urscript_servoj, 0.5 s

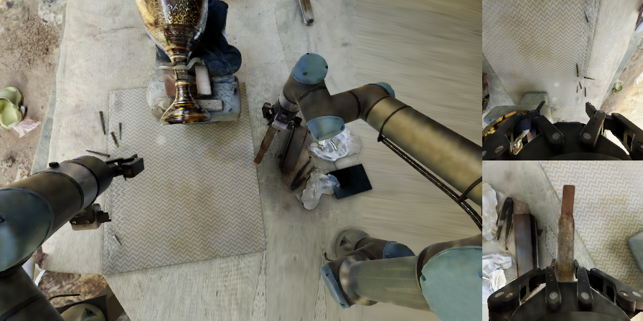R joints 96 -74 108 -122 -89 44, 512 -275 87, -4 3 -100, 60 80 0, 40. L joints 31 -103 114 -118 -69 -46, 429 199 295, 45 -4 -89, 16 99 3, 88. Camera 267 -7 820, 18 -15 -97, -22 -97 11
servoj([1.6808, -1.2915, 1.8766, -2.1216, -1.5482, 0.7692]) # right
rq_move(139) # right
servoj([0.5343, -1.8014, 1.9911, -2.0628, -1.2055, -0.8052]) # left
rq_move(0) # left

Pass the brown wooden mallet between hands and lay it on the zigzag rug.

rq_move(255) # right
servoj([0.0241, -1.5305, 2.0120, -2.2352, -1.0475, -1.1905]) # left
